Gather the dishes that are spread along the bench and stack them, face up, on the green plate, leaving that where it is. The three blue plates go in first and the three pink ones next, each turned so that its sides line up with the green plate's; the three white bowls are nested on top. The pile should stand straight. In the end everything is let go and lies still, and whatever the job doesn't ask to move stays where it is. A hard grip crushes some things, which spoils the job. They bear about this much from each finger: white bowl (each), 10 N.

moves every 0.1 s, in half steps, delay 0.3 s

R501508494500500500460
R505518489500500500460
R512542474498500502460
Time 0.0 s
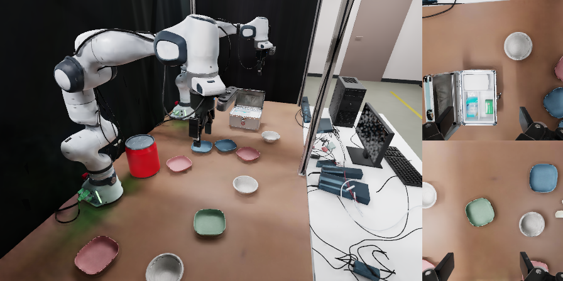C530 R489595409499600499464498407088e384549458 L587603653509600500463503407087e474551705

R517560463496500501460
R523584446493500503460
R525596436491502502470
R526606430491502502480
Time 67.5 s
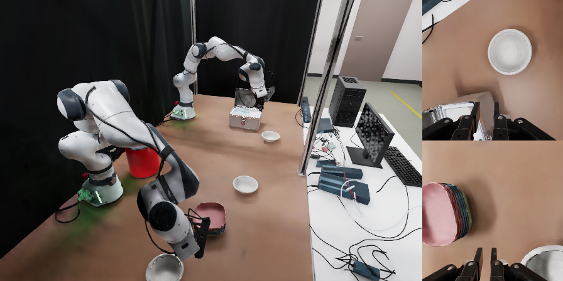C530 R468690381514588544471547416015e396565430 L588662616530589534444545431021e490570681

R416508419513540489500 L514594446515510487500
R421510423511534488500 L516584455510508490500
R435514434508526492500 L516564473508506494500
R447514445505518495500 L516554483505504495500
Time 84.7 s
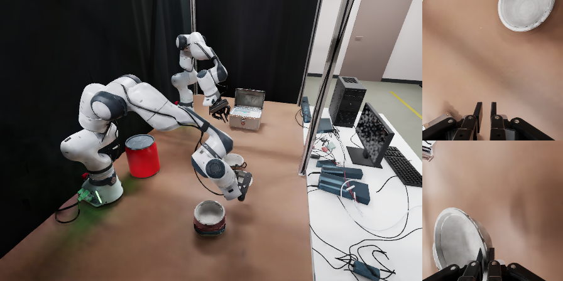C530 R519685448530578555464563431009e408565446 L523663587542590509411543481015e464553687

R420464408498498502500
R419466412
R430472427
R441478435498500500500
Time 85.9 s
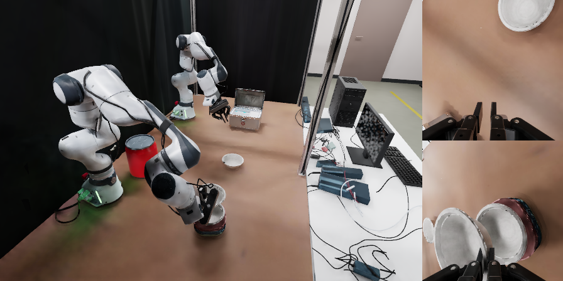C530 R488674414528580553464561429009e392556443 L523663587542590509411543481015e464553687

R502508498
R502516498
R502534500
R504546501
R504552499
R504548499
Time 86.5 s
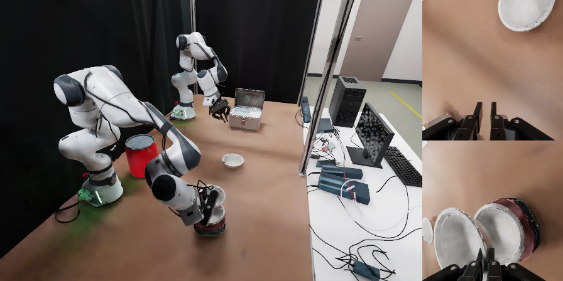C530 R488677414528580553464560429009e393557442 L523663587542590509411543481015e464553687

R504538499
R504532501
R504524499
R504522499
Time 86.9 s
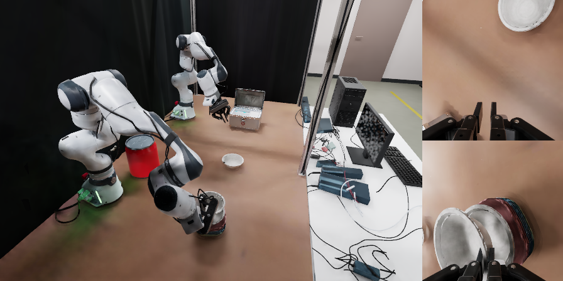C530 R488687414528580553464560429009e396560439 L523663587542590509411543481015e464553687

R504514499
R504510501
R504502501
hold
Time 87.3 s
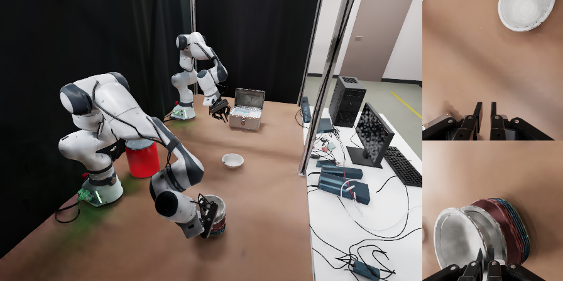C530 R488691414528580553464560429009e398562438 L523663587542590509411543481015e464553687

hold
hold
R502500500500500500506
R502500500500500500506
R500500500500500500505
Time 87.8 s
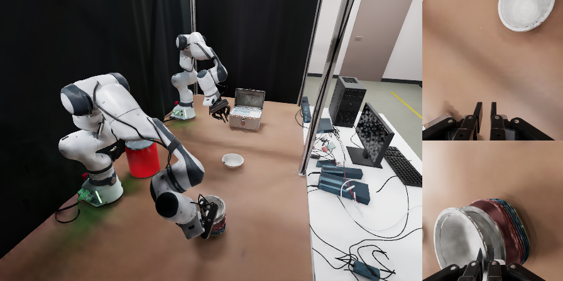C530 R489691414528580553464560429009e398562437 L523663587542590509411543481015e464553687

R500498500
R497492495
R496486491
R489476483
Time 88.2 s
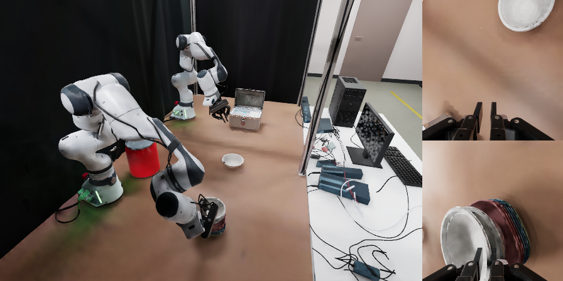C530 R489691414528580553464560429015e398562437 L523663587542590509411543481015e464553687

R486472482
R486478482
R487486485
R490508490
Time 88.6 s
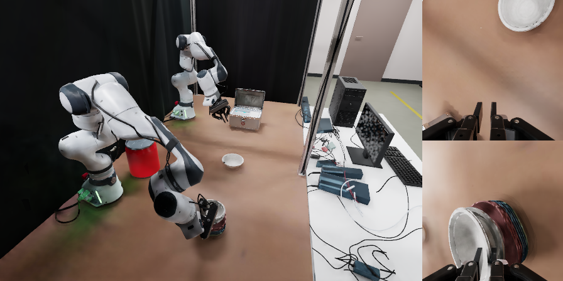C530 R488688411529580553464560429015e397561437 L523663587542590509411543481015e464553687

R493520494
R497528497
R500524498
R502510500
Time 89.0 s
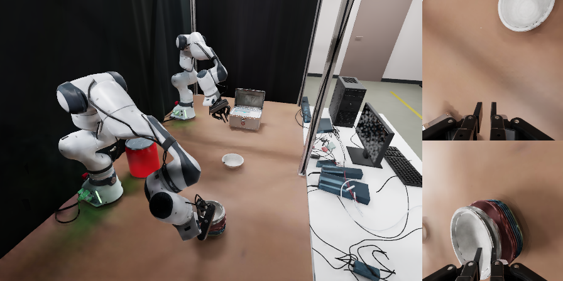C530 R486688409528580553464560429015e397561437 L523663587542590509411543481015e464553687

R500506500
hold
hold
hold
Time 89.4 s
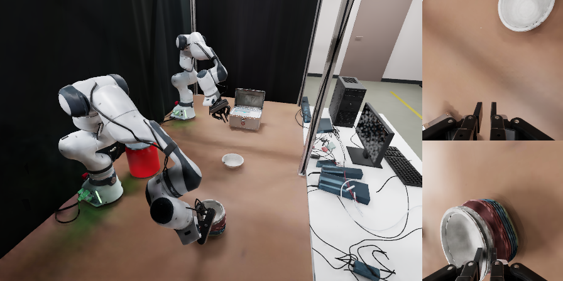C530 R486691409528580553464560429015e398563436 L523663587542590509411543481015e464553687

hold
R500490500500500500508
R500478500500500500508
R505458513500500500506
R508446528
R520454566500496502500
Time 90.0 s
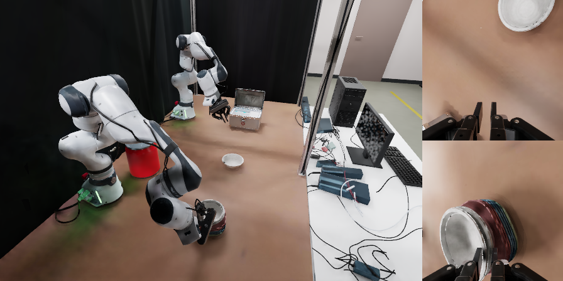C530 R486690408529580553464560429023e397562437 L523663587542590509411543481015e464553687

R532470593500492502500
R544490614500490502500
R547498617500492500500
R544504621502490500500
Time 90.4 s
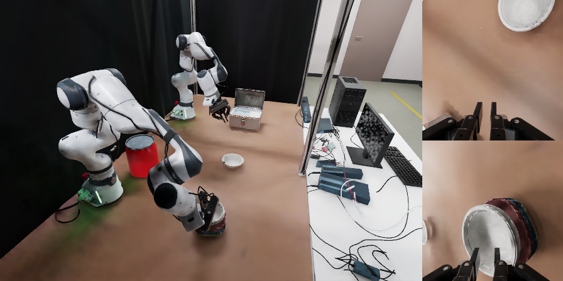C530 R491681421527579555466561428023e396558442 L523663587542590509411543481015e464553687

R545506619502488500500
R549510618502488500500
R552516616500488500500
R549518618500486500500
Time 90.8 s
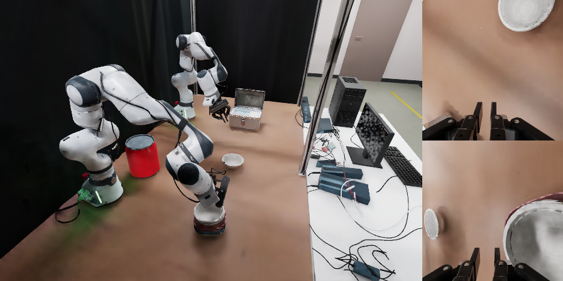C530 R500682446522579558472561426023e399558448 L523663587542590509411543481015e464553687

R549516618502486500500
R550516616502488500500
R550520614502488500500
R547522617500488500500
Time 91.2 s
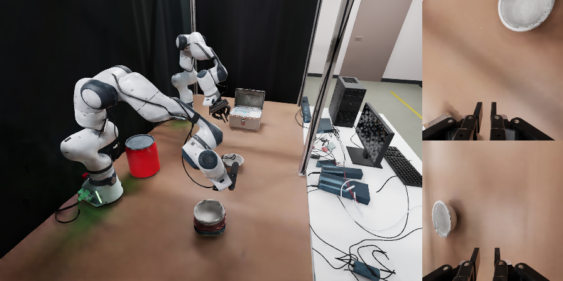C530 R512686475515578561481563424023e408563453 L523663587542590509411543481015e464553687

R548522615500490500500
R543524600500492500500
R539524589500494500500
R529524564500496500500
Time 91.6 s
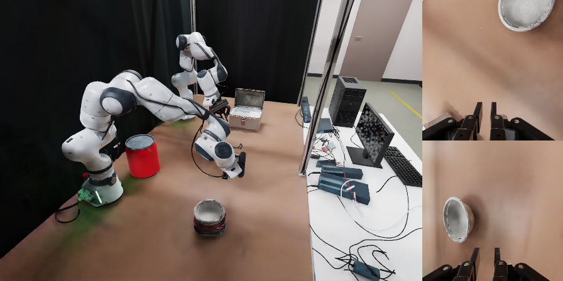C530 R520690497511577563487563424023e416568456 L523663587542590509411543481015e464553687

R521524550
R510520527
R507518514
R503508503
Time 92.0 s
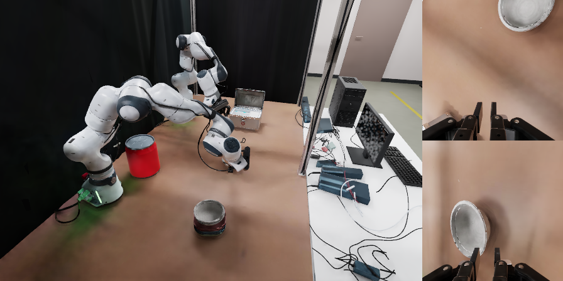C530 R526696513509577563490564424023e424575460 L523663587542590509411543481015e464553687

hold
hold
hold
R501504506
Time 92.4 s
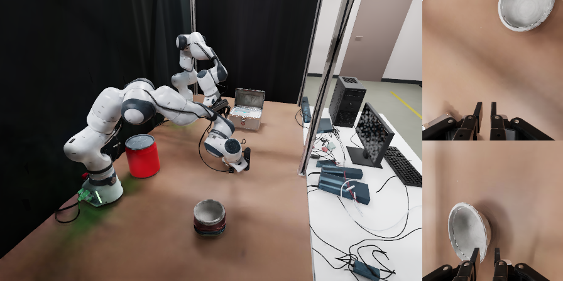C530 R527698514509577563489564424023e425577461 L523663587542590509411543481015e464553687

R504510511
R508526526500498502500
R512540538
R514546540
